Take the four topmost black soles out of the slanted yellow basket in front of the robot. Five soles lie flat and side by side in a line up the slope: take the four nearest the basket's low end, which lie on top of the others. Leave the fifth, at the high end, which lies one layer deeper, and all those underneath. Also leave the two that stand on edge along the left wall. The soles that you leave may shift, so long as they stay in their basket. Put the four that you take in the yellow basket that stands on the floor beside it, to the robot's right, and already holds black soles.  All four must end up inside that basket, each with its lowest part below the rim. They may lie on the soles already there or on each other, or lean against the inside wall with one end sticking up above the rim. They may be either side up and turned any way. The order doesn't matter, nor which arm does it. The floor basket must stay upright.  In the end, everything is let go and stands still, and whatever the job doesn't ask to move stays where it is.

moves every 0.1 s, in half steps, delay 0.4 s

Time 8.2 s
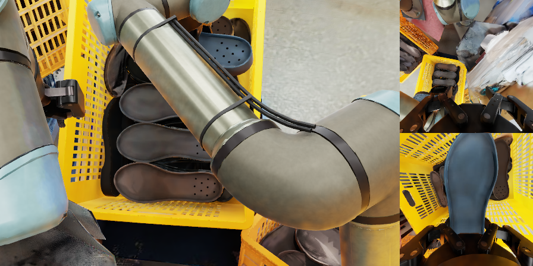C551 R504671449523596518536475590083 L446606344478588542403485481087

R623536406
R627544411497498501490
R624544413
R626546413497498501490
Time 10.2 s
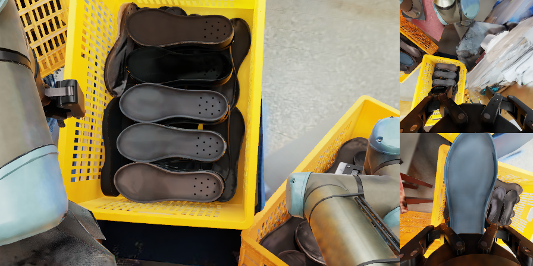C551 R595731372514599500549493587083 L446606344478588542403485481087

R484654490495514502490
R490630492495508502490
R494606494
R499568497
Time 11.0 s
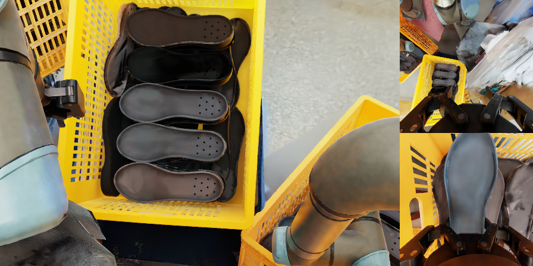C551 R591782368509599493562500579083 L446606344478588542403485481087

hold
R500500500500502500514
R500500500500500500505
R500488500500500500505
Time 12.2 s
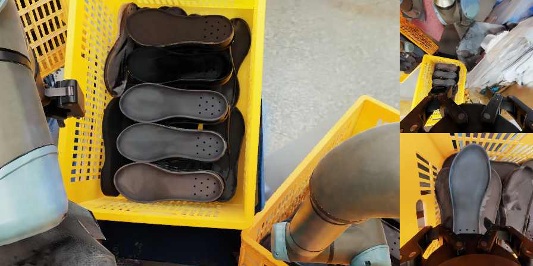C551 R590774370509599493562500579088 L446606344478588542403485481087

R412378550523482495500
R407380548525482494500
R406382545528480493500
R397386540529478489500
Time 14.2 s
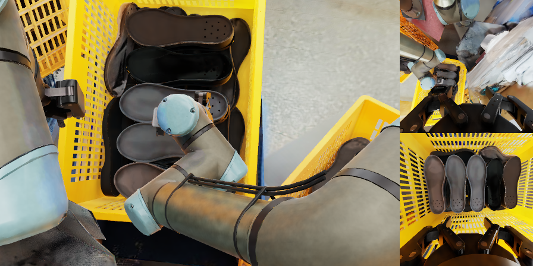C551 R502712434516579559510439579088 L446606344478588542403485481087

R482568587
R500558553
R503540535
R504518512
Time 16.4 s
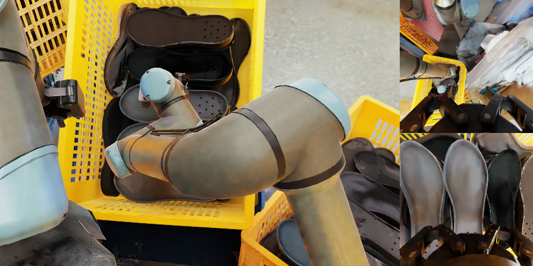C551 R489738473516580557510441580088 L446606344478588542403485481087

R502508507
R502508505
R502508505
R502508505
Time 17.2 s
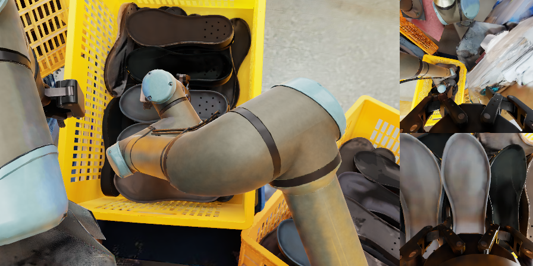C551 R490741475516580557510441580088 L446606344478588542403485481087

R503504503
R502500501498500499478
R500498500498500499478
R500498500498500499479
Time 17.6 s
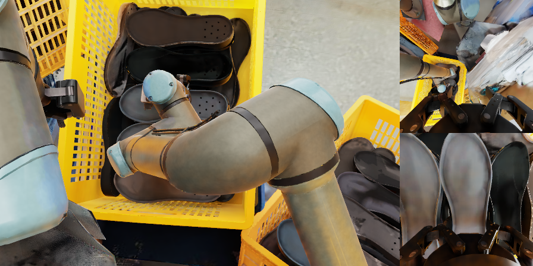C551 R490742476516580557510441580088 L446606344478588541403485481087

R500500500500500500483
R500500500500500500483
R500500500500500500483
R501488498
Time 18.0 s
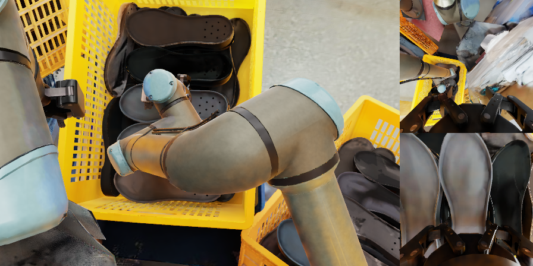C551 R490742476516581557510441580083 L446606344478588541403485481087

R501474498
R500438500
R497412501
R495388485501502503490
R492384468
R487394428497504503490
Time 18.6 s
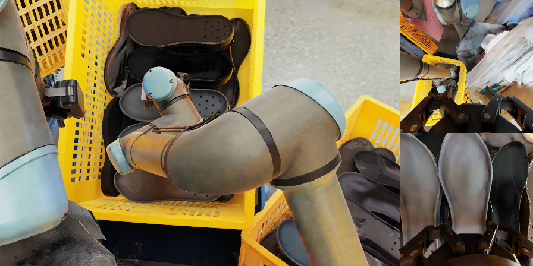C551 R491740476516581556510442581083 L446606344478588541403485481087

R485408399493506502490
R486420372490510503490
R492422368492510506490
R506426364492512506490
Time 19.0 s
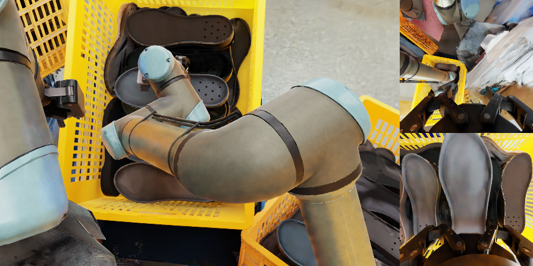C551 R490721472516581556512442581083 L446606344478588541403485481087

R516428364489512507490
R537436365487514506490
R554442366485516507490
R578452375483518507490
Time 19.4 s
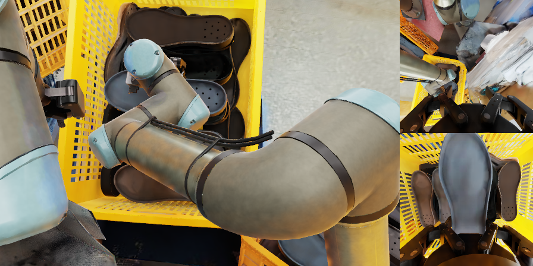C551 R488707450517585550517447583083 L446606344478588541403485481087

R591458382483518507490
R611472397483516507490
R621480405482516509490
R632490420482518509490
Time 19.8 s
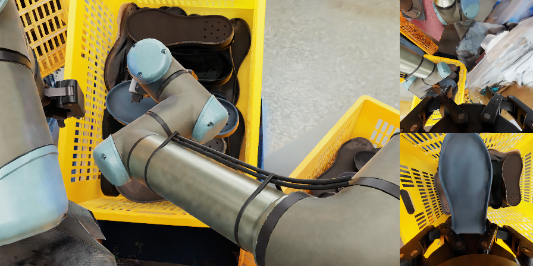C551 R495696425518589541527456585083 L446606344478588541403485481087

R636496427482518509490
R642502436481516506490
R643502438481516506490
R643504438481516506490
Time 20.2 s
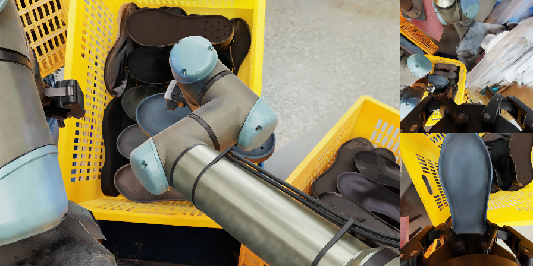C551 R515691406517594528538467586083 L446606344478588541403485481087

R643506438483516507490
R641518437483516507490
R639530437483516507490
R630554440483516507490
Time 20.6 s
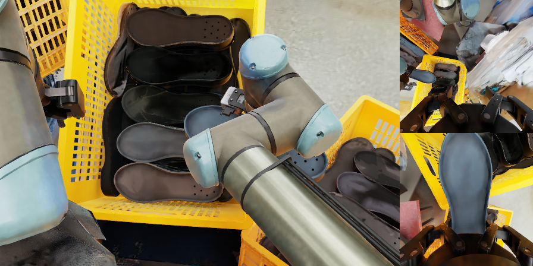C551 R541691394516598515548479585083 L446606344478588541403485481087

R624570442485516505490
R605596448488514504490
R593610452490512503490
R568632463492510504490
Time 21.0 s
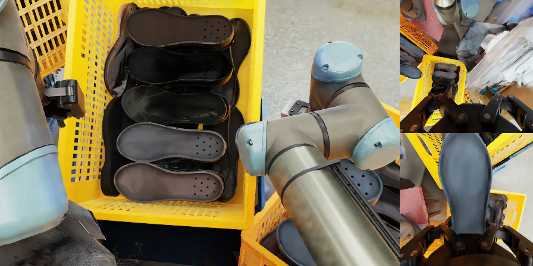C551 R566695383512599502558491581083 L446606344478588541403485481087

R556640469493508502490
R534650476496506501490
R522650480
R509654486500504500490
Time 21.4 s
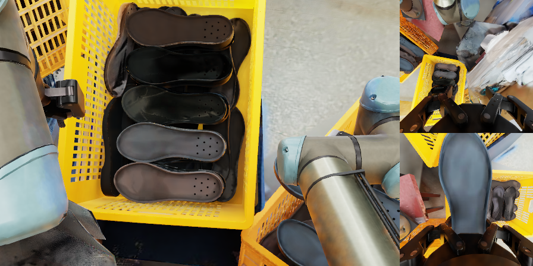C551 R585712374509599494565499576083 L446606344478588541403485481087

R504654489
R501652490
R501648492501502498490
R502622494
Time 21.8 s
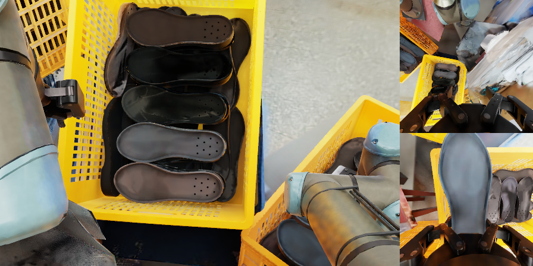C551 R591739370509599491567501574083 L446606344478588541403485481087

R501600496
R501562498
R501542498
R501516498
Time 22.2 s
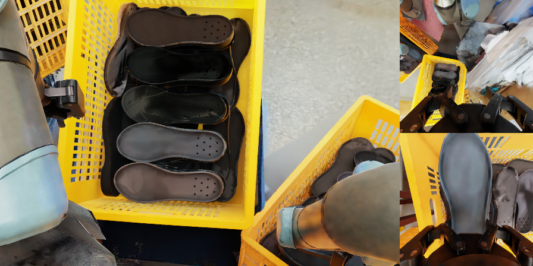C551 R591766368509599492568500573083 L446606344478588541403485481087

R501506498
hold
hold
R500498500500500500514
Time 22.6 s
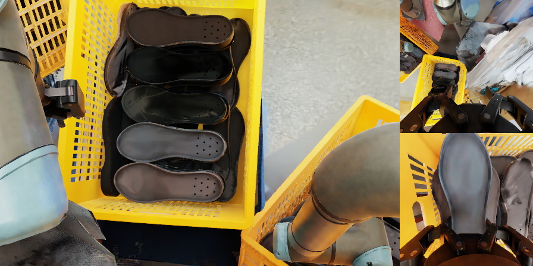C551 R591778368509599492569500573083 L446606344478588541403485481087

R500498500500500500505
R499486502500500500505
R497476501
R492440506
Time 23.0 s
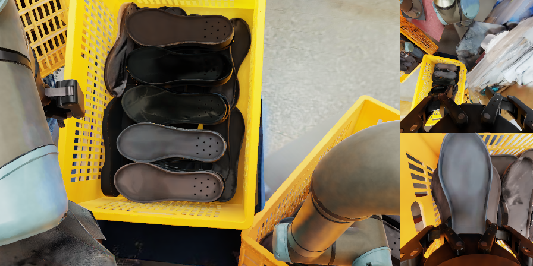C551 R591778368509599492569500573083 L446606344478588541403485481087

R484416509502498501500
R457390514508494496500
R432388518513488494500
R409384519517484489500
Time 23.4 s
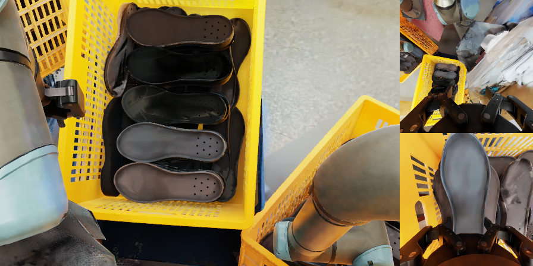C551 R591775368509599491569500573088 L446606344478588542403485481087

R402384518517484487500
R393386520520482486500
R390388523520482486500
R385396525523478483500
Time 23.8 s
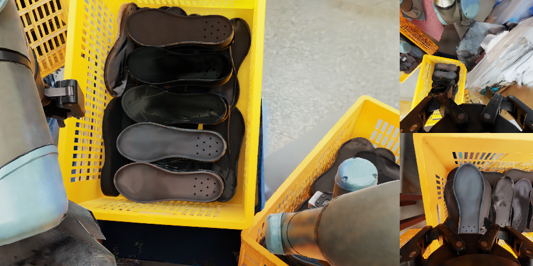C551 R583756370512599497565495576088 L446606344478588542403485481087

R382398526524478481500
R375410530527474478500
R368416532530474477500
R361442544530472475500
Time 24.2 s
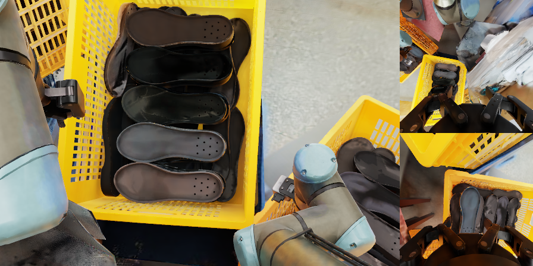C551 R563736374520597511555480581088 L446606344478588542403485481087

R359458556530472477500
R366490578522476480500
R372504591519480483500
R385526603512486489500
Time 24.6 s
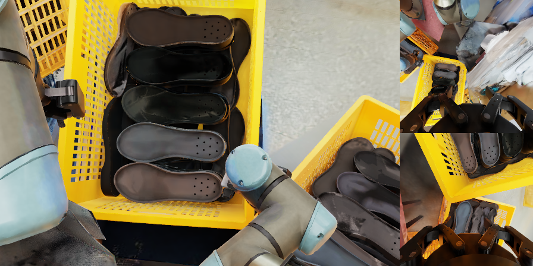C551 R541720379531590531537459583088 L446606344478588542403485481087

R390534607509488493500
R400546613504492495500
R404550615503492497500
R412558617
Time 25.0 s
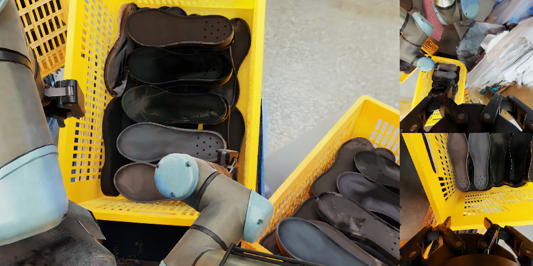C551 R517718393535580548519444580088 L446606344478588542403485481087

R414560618500496500500
R424566618498496499500
R432570614
R463576597
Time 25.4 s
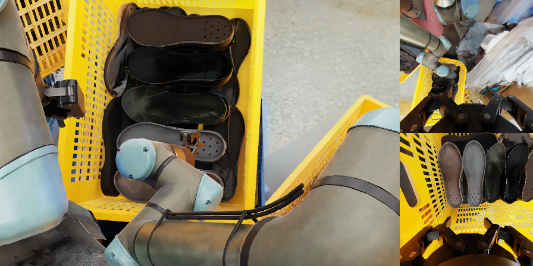C551 R498725414534578553513441579088 L446606344478588542403485481087

R488578583
R509560552
R510542533
R507518511
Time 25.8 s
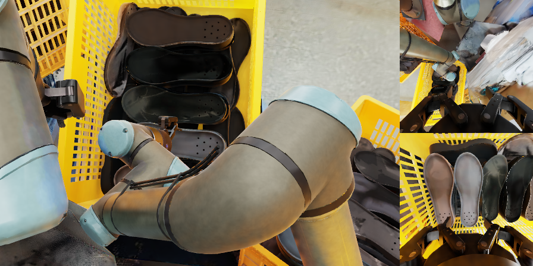C551 R485737435533578553511441580088 L446606344478588542403485481087

R502510505
hold
hold
R502508507
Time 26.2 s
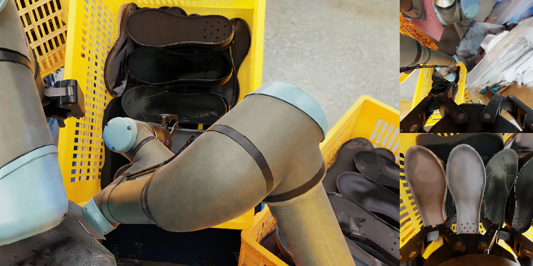C551 R485747444533578553511441580088 L446606344478588542403485481087

R504514512497500501500
R505518515
R505514510
R505514510
R506514513
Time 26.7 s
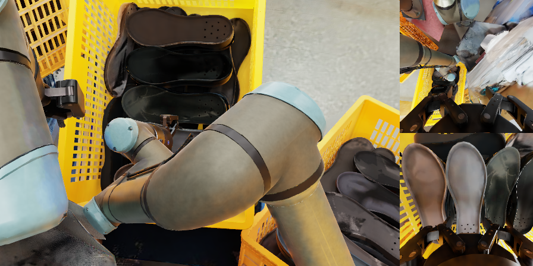C551 R485748445533578553511441580088 L446606344478588542403485481087

R505516515
R504514512
R505514510
R505514510
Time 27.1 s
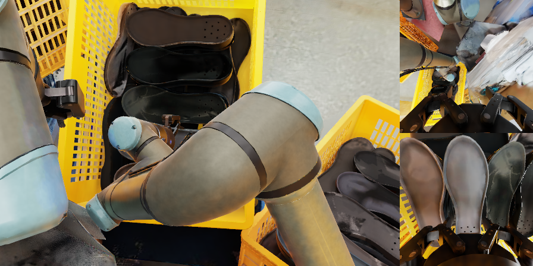C551 R486751447533579552511442581088 L446606344478588542403485481087

R506512508
R504510506
R502508505
R502508505
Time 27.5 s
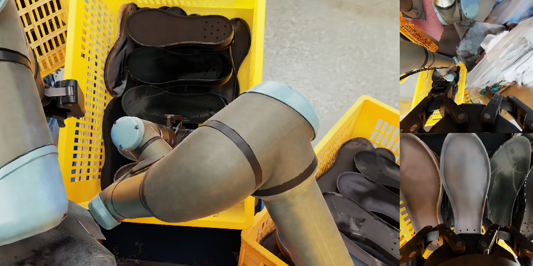C551 R487753449533579552511442581088 L446606344478588542403485481087

R502508505
R502508505
R502508505
R502508505
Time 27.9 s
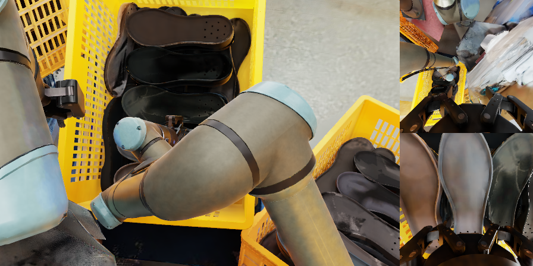C551 R488755450533579552511442581088 L446606344478588542403485481087

R504508506
R504508506
R502508505
R502508505
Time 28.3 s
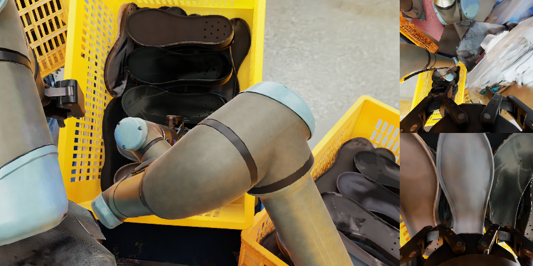C551 R488756451533579552511442581088 L446606344478588542403485481087

R502508505
R504508506
R503506503
R501504503
